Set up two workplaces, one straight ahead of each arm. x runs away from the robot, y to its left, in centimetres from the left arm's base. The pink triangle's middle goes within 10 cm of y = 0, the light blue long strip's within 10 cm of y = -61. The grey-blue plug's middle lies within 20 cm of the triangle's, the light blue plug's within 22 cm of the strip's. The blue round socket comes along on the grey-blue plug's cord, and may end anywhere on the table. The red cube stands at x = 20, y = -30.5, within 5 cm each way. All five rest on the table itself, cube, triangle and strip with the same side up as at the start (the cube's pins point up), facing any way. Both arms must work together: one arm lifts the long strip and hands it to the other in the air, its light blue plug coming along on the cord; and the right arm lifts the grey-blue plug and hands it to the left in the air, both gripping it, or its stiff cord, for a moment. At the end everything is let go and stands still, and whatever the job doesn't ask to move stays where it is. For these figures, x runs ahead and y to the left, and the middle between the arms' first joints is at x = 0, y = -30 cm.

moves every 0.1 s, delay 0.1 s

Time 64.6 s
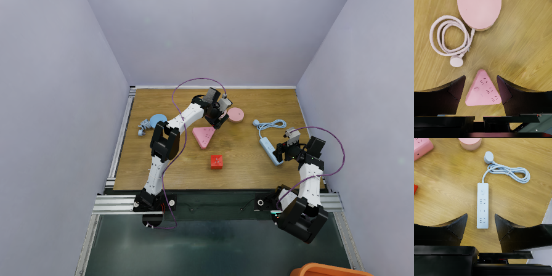C561 R596717352466558574591500542069 L517723397546583531558499418079

hold
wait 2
L496509498500499500500
L493518495499497500500
L490524493500496500500
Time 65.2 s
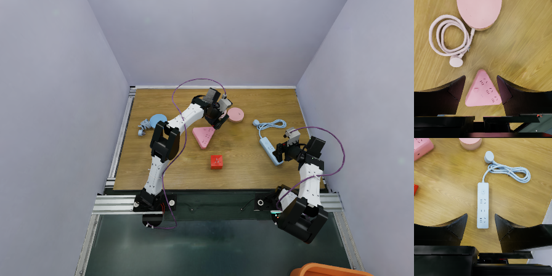C561 R596717351466558574591500542069 L517726396545584531558499418079

L490519496502495499500
L490507501505495497500
L490498504506494496500
L488492505506494496500
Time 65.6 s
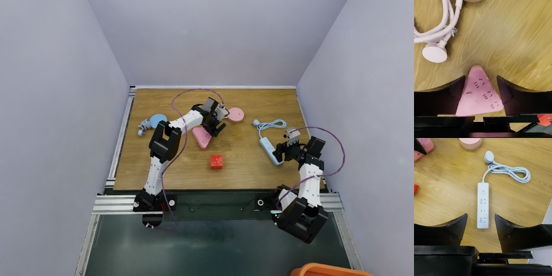C561 R596717351466558574591500542069 L513737390543586527558497419079

L486491502505495497500
L484492499503498499500
L481493496502501500500
L472495490499507503500
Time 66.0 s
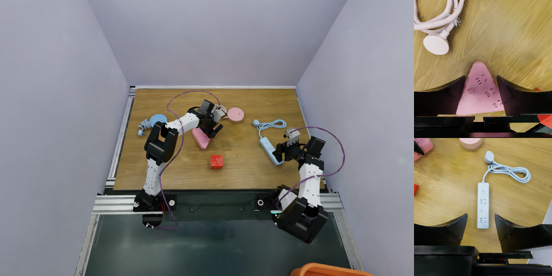C561 R596717351466558574591500542069 L509738389544585530560498420079

L463496485498513505500
L468496487497511505500
L463498484496513508500
L460499481495514509500
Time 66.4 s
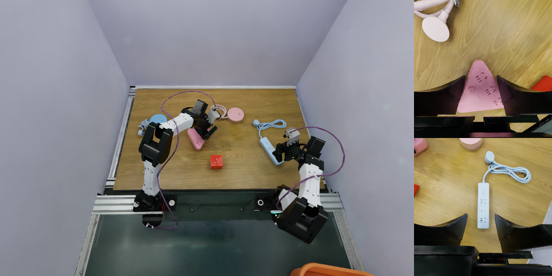C561 R596717351465558574591500542069 L501737387544586527553499415079

L462500479495514509500
L455501478493510510500
L451501479493508510500
L456501480493506509500
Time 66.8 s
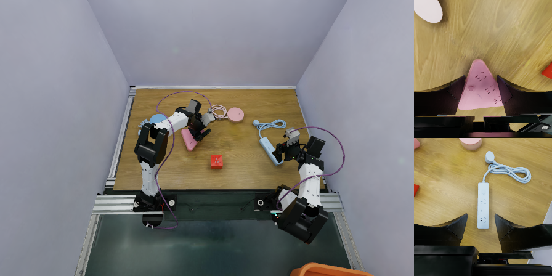C561 R596717351465558574591500542069 L492737384541589520543501410079

L452501480493504510500
L450501480493502511500
L453502480493502511500
L449501480493501512500
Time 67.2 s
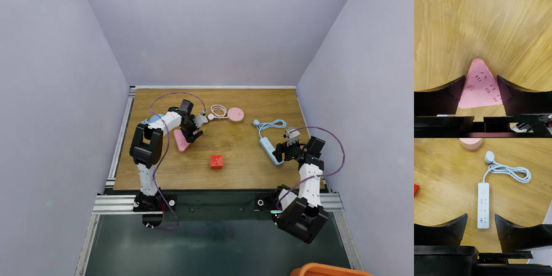C561 R596717351465558574591500542069 L480737382537592516540500408080

L447501480493501513500
L451500481493500512500
L448500480493500513500
L447500480492500513500
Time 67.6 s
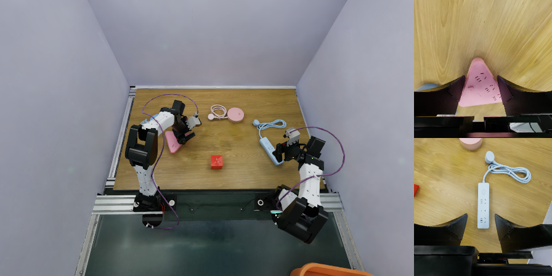C561 R596717351465558574591500542069 L468737379530594513540500408080

L451500480493501512500
L449500479492501513500
L449500478492501513500
L455500479492501512500
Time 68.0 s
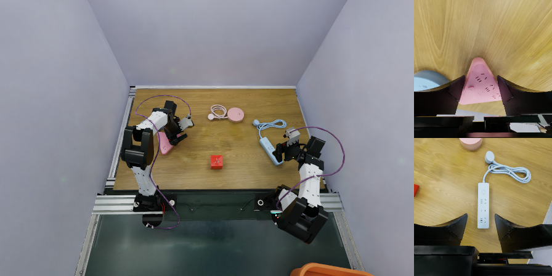C561 R596717351465558574591500542069 L456738377523597511540501409080

L461500480493501510500
L483493487493501508500
L502486493494501506500
L516468498495501505500
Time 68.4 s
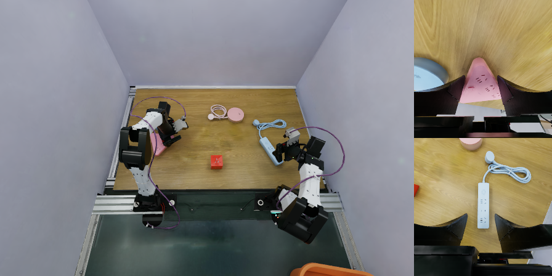C561 R596717351465558574591500542069 L447738375517598508540501408080

L523452504496500504500
L521448503495498504500
L514452497493497504500
L504469488490496505500
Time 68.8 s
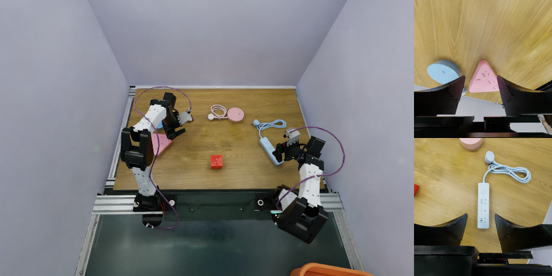C561 R596717351465558574591500542069 L455723381518598513537506407080

L500482484488496505500
L497495483488496505500
L496501485490497505500
L496503488492497505500
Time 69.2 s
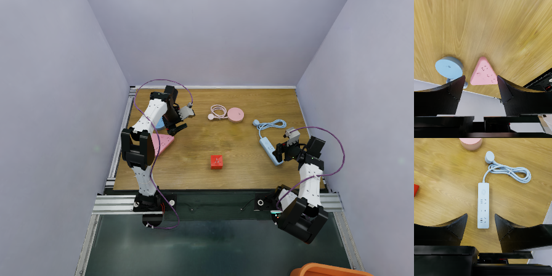C561 R596717351465558574591500542069 L457715380517598511538503407080

L496503491493497504500
L497503492494497504500
L497503493494498504500
L497503493494498504500
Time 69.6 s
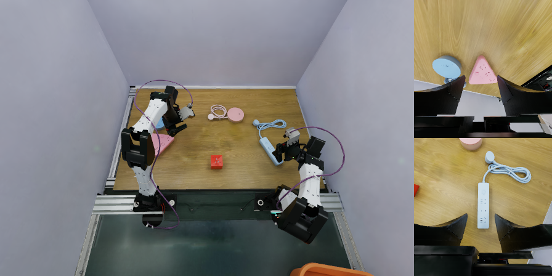C561 R596717351465558574591500542069 L457715379517598509538502408080

L497503493494498504500
L497503494494498504500
L497503494495498504500
L497503495495498504500
L497503495495498504500
L497503495495498504500
L497503495495498504500
L497503495495498504500
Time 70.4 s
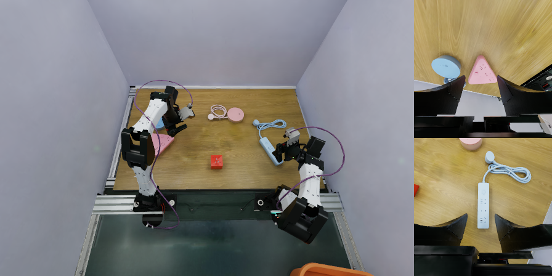C561 R596717351465558574591500542069 L457715379516598508538501408080

L498503495495498503500
L498501496497498502500
L498499497
L499498498
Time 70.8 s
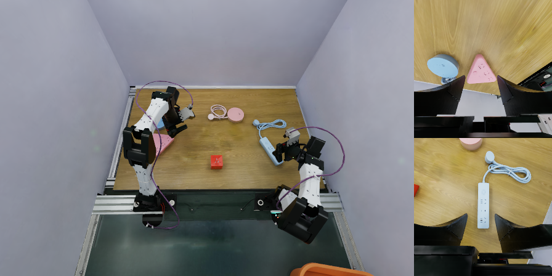C561 R596717351465558574591500542069 L456717378514599505540499408080

L499498499
L500498499
hold
hold
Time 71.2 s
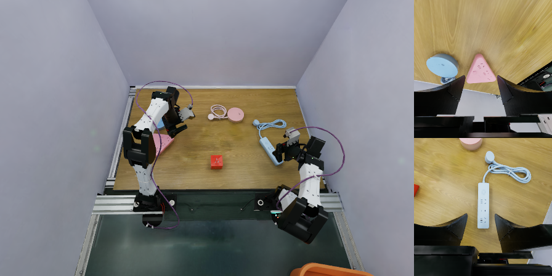C561 R596717351465558574591500542069 L456717378513599505540499408080

hold
hold
hold
hold
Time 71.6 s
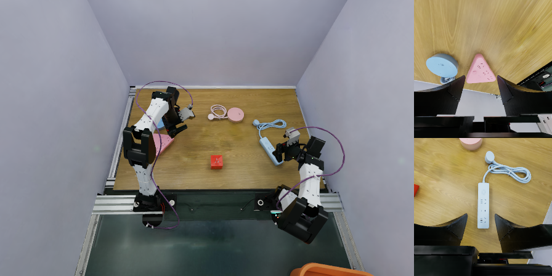C561 R596717351465558574591500542069 L456717378513599504540499408080

hold
hold
hold
hold
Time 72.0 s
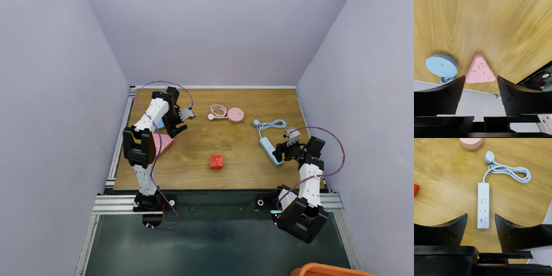C561 R596717351465558574591500542069 L456717377513599504540498408080

done
